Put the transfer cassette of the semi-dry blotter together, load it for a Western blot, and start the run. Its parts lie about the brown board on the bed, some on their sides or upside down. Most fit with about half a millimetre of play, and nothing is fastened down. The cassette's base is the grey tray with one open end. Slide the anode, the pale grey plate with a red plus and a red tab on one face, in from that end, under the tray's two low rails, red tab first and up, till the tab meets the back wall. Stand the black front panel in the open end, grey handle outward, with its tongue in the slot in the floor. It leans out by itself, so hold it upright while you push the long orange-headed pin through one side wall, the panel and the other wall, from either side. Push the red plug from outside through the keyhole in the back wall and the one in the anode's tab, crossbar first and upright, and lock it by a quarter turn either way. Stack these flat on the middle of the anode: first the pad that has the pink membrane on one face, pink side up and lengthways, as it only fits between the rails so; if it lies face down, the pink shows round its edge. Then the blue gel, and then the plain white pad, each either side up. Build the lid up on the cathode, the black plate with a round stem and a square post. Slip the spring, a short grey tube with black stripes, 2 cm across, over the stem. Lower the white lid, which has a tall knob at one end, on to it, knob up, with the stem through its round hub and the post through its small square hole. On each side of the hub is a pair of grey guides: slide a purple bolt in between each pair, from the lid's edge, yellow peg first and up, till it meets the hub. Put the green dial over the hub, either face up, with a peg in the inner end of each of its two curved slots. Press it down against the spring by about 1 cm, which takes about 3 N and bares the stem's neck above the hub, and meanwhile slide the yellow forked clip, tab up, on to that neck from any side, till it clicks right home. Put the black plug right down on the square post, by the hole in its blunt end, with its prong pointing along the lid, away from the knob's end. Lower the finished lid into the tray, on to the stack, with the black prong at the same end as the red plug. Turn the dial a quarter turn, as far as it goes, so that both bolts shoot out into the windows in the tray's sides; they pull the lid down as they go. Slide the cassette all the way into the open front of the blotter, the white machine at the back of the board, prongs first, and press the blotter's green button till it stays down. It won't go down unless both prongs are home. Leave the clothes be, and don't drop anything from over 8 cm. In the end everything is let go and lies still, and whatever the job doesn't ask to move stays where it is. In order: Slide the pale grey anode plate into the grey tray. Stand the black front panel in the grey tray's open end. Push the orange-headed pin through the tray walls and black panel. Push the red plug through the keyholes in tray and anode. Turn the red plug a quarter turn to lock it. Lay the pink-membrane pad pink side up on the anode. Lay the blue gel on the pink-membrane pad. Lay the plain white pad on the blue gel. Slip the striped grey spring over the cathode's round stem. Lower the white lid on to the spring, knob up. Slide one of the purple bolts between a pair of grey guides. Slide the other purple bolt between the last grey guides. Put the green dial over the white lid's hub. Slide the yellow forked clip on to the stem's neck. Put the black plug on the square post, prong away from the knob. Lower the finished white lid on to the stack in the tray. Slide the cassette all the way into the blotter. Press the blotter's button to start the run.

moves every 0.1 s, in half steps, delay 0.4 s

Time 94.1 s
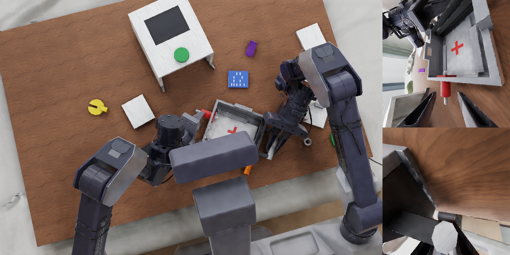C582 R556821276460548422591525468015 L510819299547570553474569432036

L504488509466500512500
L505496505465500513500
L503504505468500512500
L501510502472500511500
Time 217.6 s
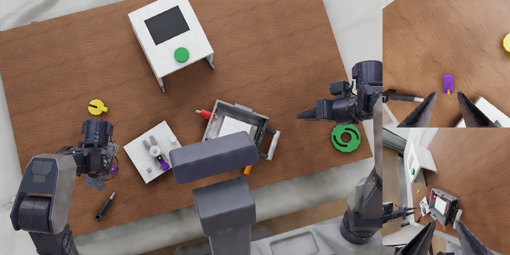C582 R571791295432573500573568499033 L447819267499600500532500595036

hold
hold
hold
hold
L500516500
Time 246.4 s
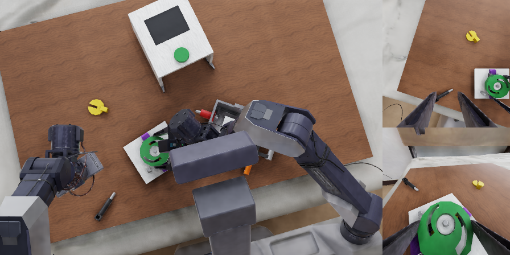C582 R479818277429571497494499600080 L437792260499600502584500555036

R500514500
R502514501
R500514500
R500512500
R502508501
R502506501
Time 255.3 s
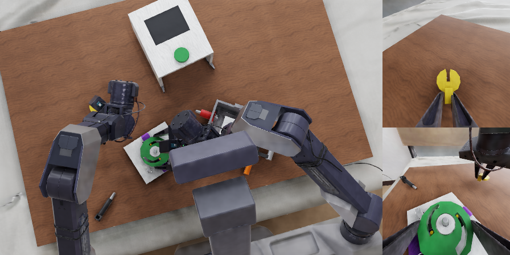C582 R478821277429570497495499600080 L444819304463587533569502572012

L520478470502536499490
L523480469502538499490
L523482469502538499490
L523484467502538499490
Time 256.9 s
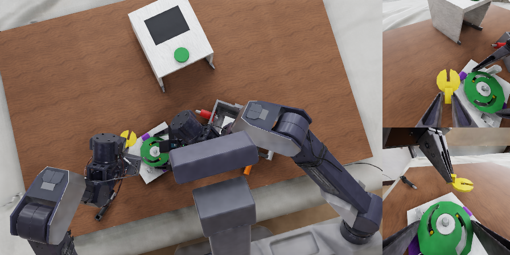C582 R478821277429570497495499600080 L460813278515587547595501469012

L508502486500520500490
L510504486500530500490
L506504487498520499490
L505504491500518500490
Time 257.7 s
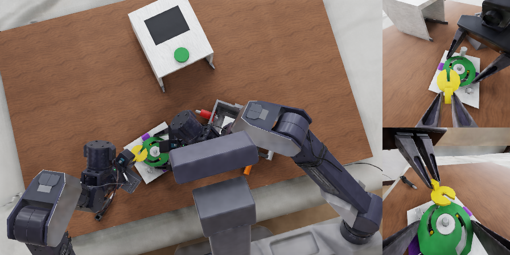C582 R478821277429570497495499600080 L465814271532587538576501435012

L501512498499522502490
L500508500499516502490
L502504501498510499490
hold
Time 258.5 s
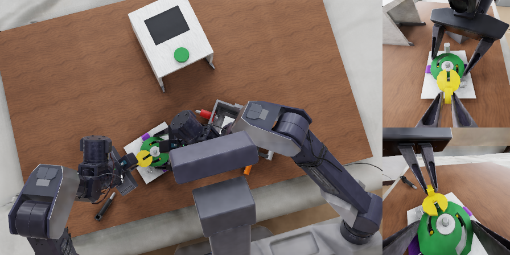C582 R478821277429570497495499600080 L466816269542587527554501416012

L502502501
L504504501
L503504503
L503506503
L503506503
L507504504
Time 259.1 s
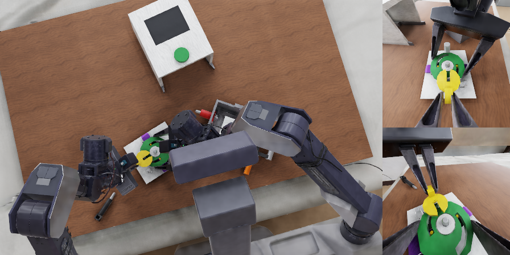C582 R478821277429570497495499600080 L466817269542587526554500416012

L509502505
L512500507
L512500507
L514500508
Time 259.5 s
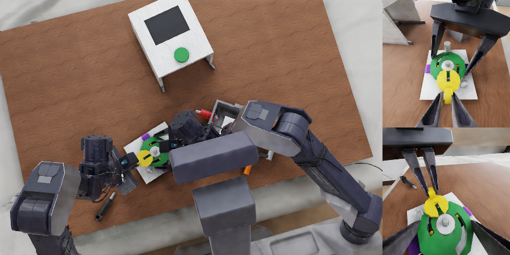C582 R479821277429570497495499600080 L467818269542587527553500415012

L513502506
L513502506
L513502506
L513500506
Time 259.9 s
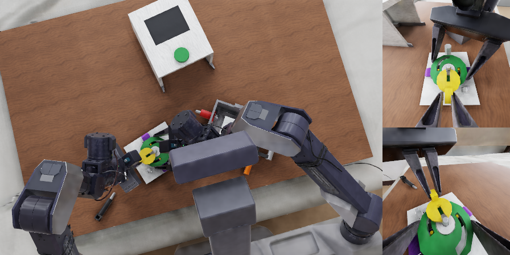C582 R479821277429570497495499600080 L468818271542587527553501415012

L513500506
L512500507
L512500507
L511500505
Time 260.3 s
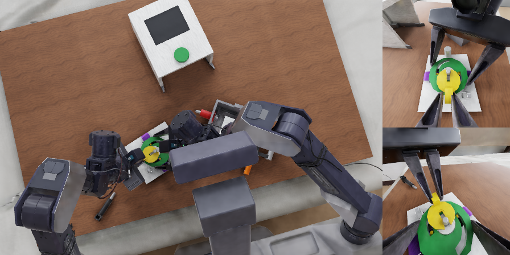C582 R479821277429570497495499600080 L471818272542587527553501415012

L513500506
L509500505
L506500502
hold
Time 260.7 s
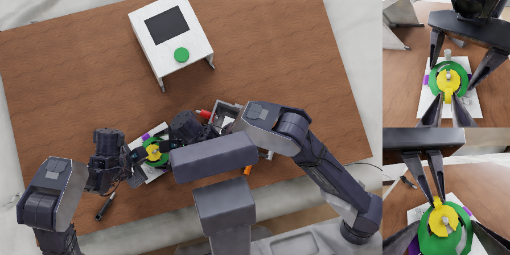C582 R479821277429570497495499600080 L472818273541587527553500415012

hold
R501496498 L502500501499500502518
R500494500 L502500501499500502518
R498494499499500502515 L502500501500500500514
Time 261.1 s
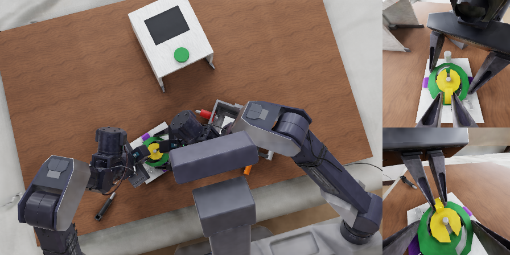C582 R479821277429570497495499600080 L473818274542587527553501415012

R498496499499500502515
R498496499499500502513
hold
hold
hold
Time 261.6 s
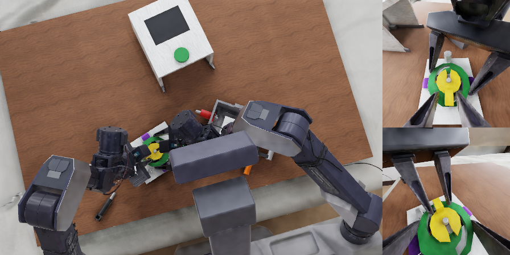C582 R479821277429570497495499600086 L474818274541587527553501415028

hold
L495488497
L489476493
R510482501 L486468496
R521466499 L486466498
R532454504499504496500 L487466494497494503500
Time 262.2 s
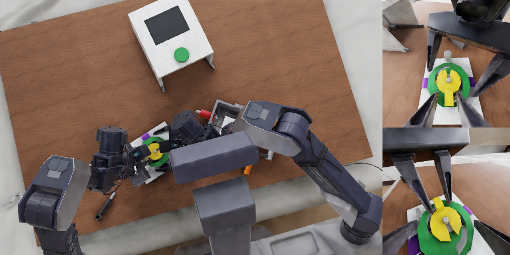C582 R479821277429570497495499600093 L474818274541587526553501415028

R541450509496508493500 L484464491494490509500
R553454512496508493500 L477468484493488512500
R564460517496508491500 L472474474490488514500
R569468521496510491500 L470480465488488515500
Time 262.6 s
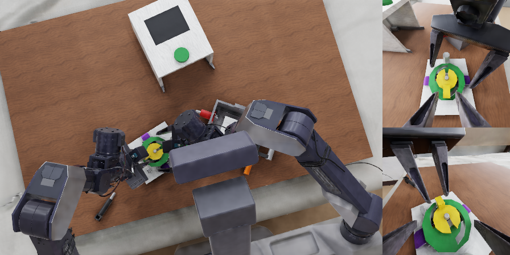C582 R482818277429571497495500600093 L472814272541588525554499416028

R569470521498510493500 L462488457486488515500
R571472519498508493500 L456494449486486513500
R570472519498506493500 L451498445486486515500
R569472521497506495500 L449502443488486515500
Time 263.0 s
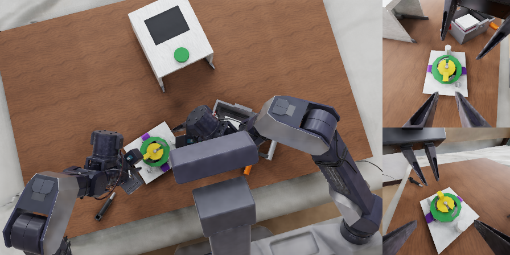C582 R494811278435576497501505600093 L466809266528594520562498422028

R570474519499506496500 L451506443488486515500
R571476519500506494500 L450508439486486515500
R544482512 L467504462491490510500
R546480514501504498500 L467508462491490510500
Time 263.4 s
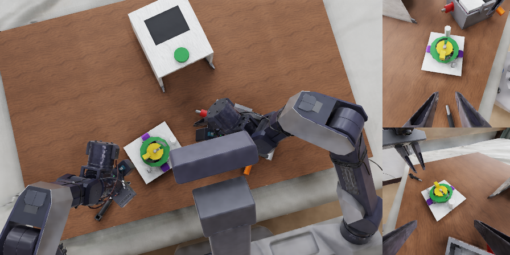C582 R506807281438579498506507600093 L459809257519597513568496427028

R558482514499504496500 L461516454488486513500
R573480520498506493500 L455520444485484517500
R571476521499506496500 L462522455486486515500
R573476520499508496500 L471524463486486515500
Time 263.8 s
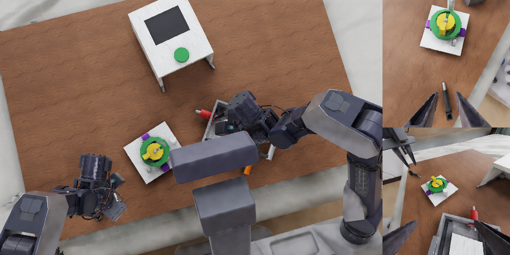C582 R518804283441581499509508599093 L451811247510599505574496433028

R574478518497508495500 L473526468486486515500
R573478522500506494500 L483522477487492511500
R572478524500506494500 L492518485490494508500
R571476521500508494500 L496514493492494506500
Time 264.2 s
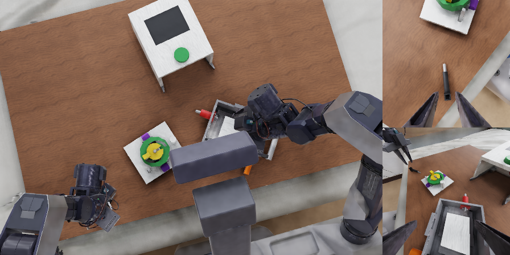C582 R531801286445583499512510599093 L444815238500600497580498441028

R571478521500510494500 L497508497495496505500
R570478523500508494500
R570480523500508494500
R545486518501508496500
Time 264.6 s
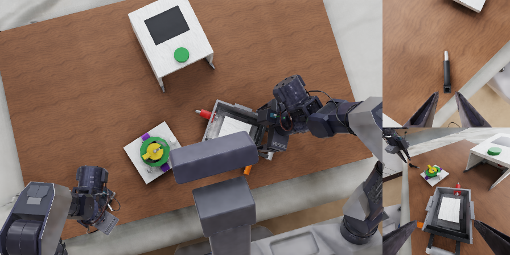C582 R545798288449586498516512598093 L441819234493599489584500446028

R537488516500508494500
R538488512498504493500
R540488515500506494500
R534490513499506496500
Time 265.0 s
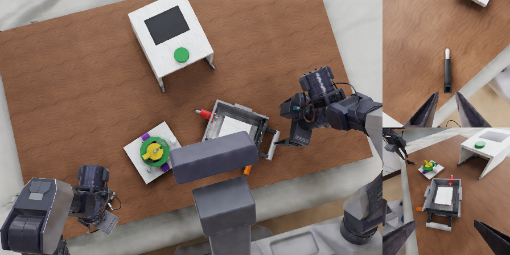C582 R558795291452588499521513597093 L441819234492599487585500447028

R527492509
R521494508501504496500
R515494506
R512494507499504496500
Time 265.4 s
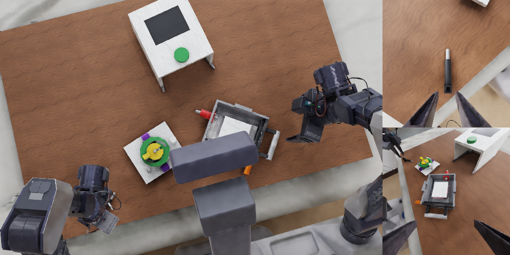C582 R566793293456590498525514596093 L441819234492599487585500447028

R514496508497504495500
R517498507498504493500
R517498507498506493500
R509498505499504496500
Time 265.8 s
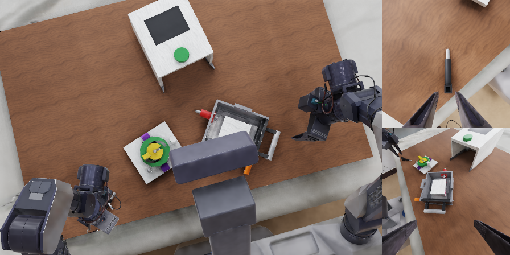C582 R569792294458591499527514595093 L441819234492599487585500447028

R503498503
hold
hold
hold
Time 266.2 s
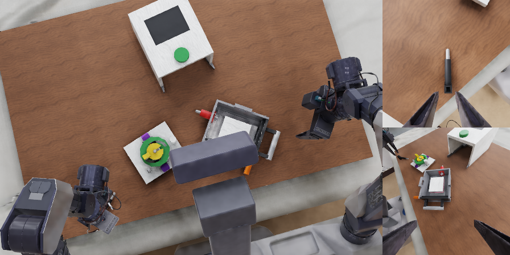C582 R572792294461592499530514594093 L441819234492599487585500447028

L499516498
L499528496
L499528489
L497524489
L498520493
L499518496
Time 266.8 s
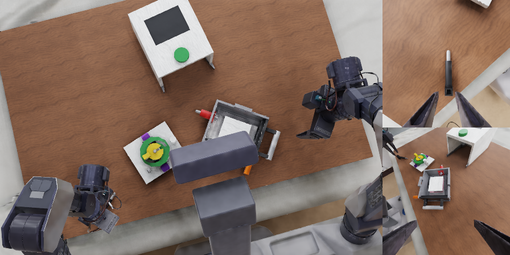C582 R572791294461592499531514594093 L441821235492599488585501448028

L500518494499502498500
L500512494
L498512493
L499514498
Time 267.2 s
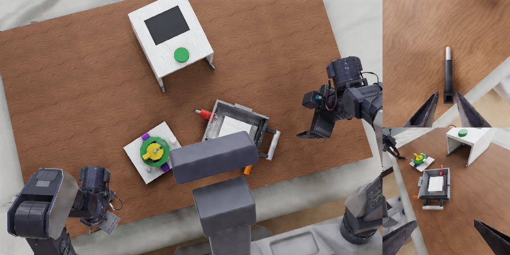C582 R572791295461592499531514594093 L441825234492599488585501447028

L499510496
L499504496
hold
hold
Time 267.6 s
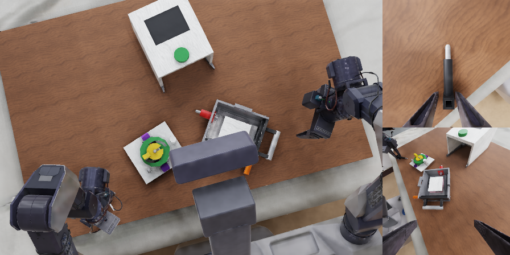C582 R572791295461592499531514594093 L440828233492599488585500447028

hold
L501500498500502500472
L501500498500502500471
L501500498500500500485
L501500498500500500486
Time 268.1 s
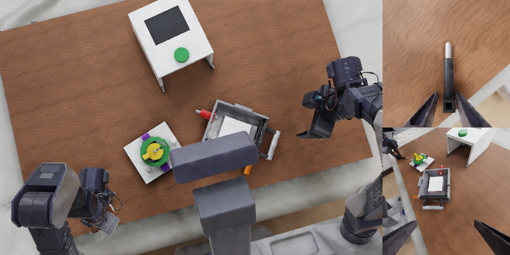C582 R572791295461592499531514594093 L440829233492599487585500447028

L500500500500500500486
hold
hold
hold
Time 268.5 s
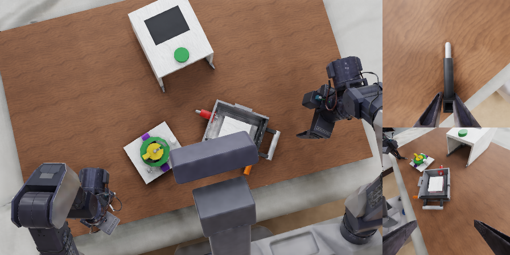C582 R572791295461592499531514594093 L440829233492599487585500447015

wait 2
R494500500497502510500 L501482502
R486500498497504518500 L503462503502500499490
R463496500496506524460 L505460512511498489490
R440492500494508529460 L507468520518496480490
R450494501496504522460 L500480515512496485490
R449494499495500517470 L501480519512496487490
R434490501495502519483 L509476527515496483490
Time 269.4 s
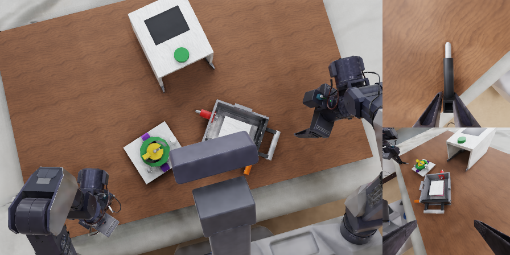C582 R568790295452588499532519593080 L441824233496599488584497446015

R423488500496502522494 L512472532516494479490
R451494497499500512500 L506482522511496489490
R451496497499498510500 L507480529511496490490
R437492502498502514500 L517474538513498483490
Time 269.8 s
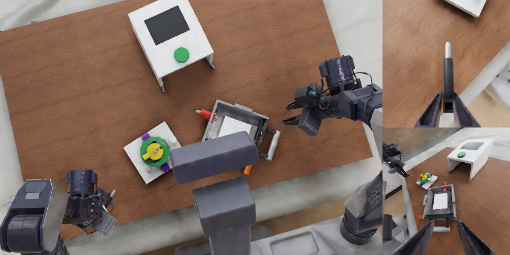C582 R559789296441581499533526591034 L443821235507600495585491447015

R425490501497500518500 L520468549516496479490
R453496498499498512500 L510480532511498489490
R453496498499500510500 L513478535511498489490
R437492502497502512500 L523472546513496483490
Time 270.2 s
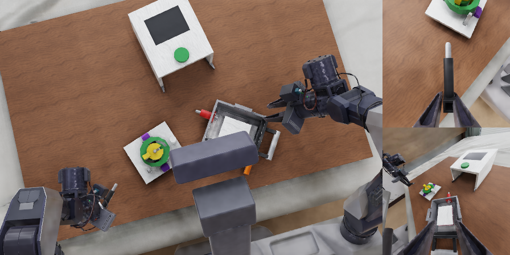C582 R547786297433574500533530590032 L446817240518598502585485449015

R424490498498500516500 L528464559516496479490
R449496499499500510500 L517476538509498488490
R451496499499500510500 L519478538509498488490
R437492502496502514500 L529472547511498482490
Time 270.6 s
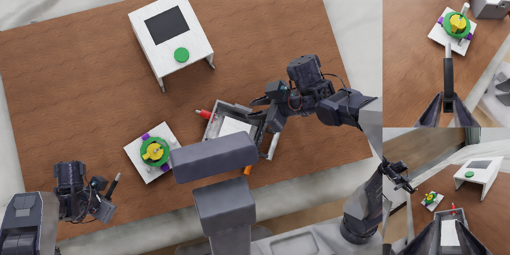C582 R536784298426567501532534589032 L449813247529595509583479449015

R423490502498500516500 L533466561514498479490
R451498499499498510500 L521478539510498486490
R451498499497500510500 L521480539509498488490
R437494502496504514500 L528474551511498482490
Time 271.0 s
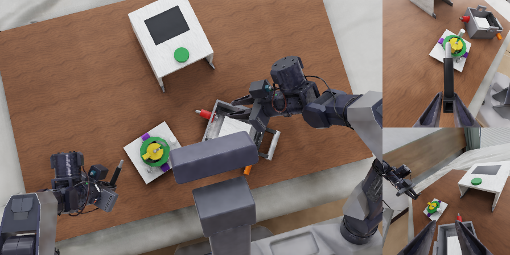C582 R525782299421561501531538587032 L453808255539590517582474449015

R421490502499502518500 L534468565514498479490
R449500497499498510500 L522480541510498486490
R451502499497500510500 L523482539510498486490
R437496502496504515500 L528476549511498482490
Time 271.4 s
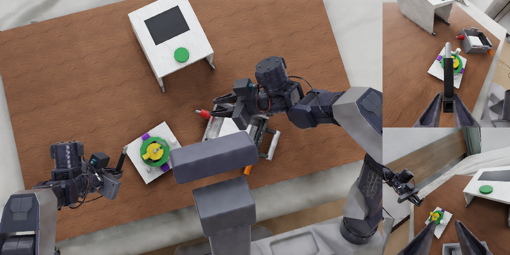C582 R513781300416554502529542586032 L458803264549584524580468448015

R421492502497502520500 L533470561514498479490
R452504495497500510500 L523482539507498488490
R453506498499502512500 L523482539510498486490
R442498501497504520500 L530476551514498479490
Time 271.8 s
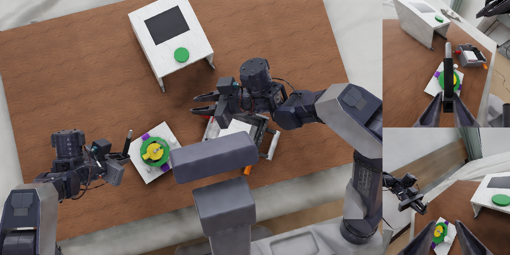C582 R500778301410543504526546585032 L464797275559574532576462447015

R443502497497502520500 L529474553514498479490
R460512493496500514500 L528480549512498480490
R476510496497502512500 L527480545514498479490
R483506495499502510500 L523484539513498481490
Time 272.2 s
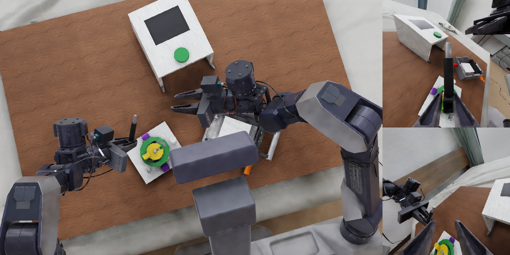C582 R491777302406535506523550584032 L468793283565566537573458446015

R489506495498500506500 L515492523507500488490
R496508493 L514492518506500487490
R499504496 L515490521508498486490
L514492518509498488490
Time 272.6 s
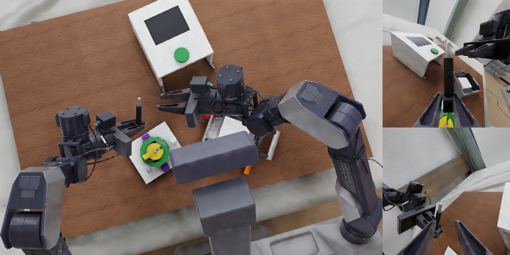C582 R484777302403524508520553582032 L473789292573551545568453443015

R499502496 L511496511505500489490
L510496511505500489490
R499502496 L506498508503500495490
R499502498 L504500507505498491490
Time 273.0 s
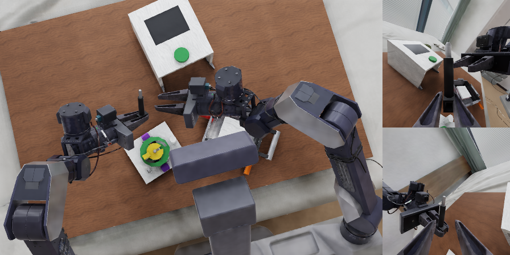C582 R483777302403523508519554582032 L476786297577542549564451441015

L506496510509498484490
L502500507507498488490
L501506502505498491490
L501500502505498489490
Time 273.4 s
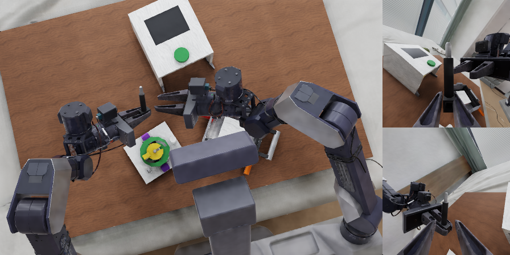C582 R482777302403523507519554582032 L477785299579535550561449440015

L500502500504500493490
L498506499
hold
hold
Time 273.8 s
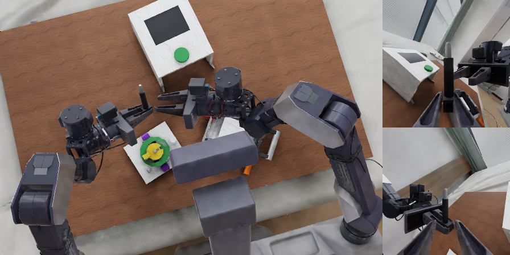C582 R482778301403523507519554582032 L478784301581525553557447437015

hold
hold
R487504501
R475508501
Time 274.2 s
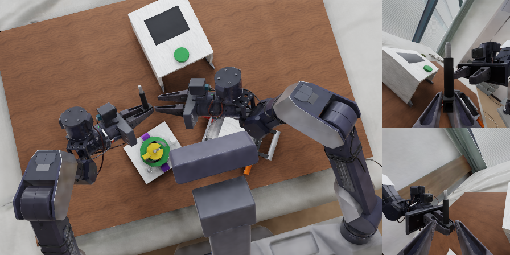C582 R482778301403523507519554582032 L478785301582523553556446437015

R473508499
R478510498
R481508501
R481506501
R484504500502502501500
R488504499
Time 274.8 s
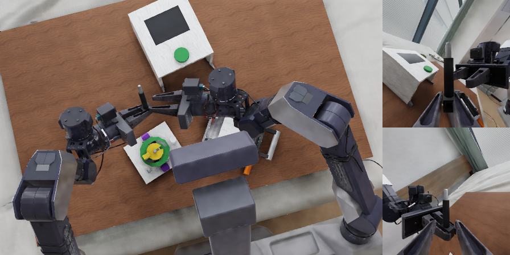C582 R478779301403522507518554582032 L478785301582522553556446437015

R488504499
R485502502
R489500501
R496500501
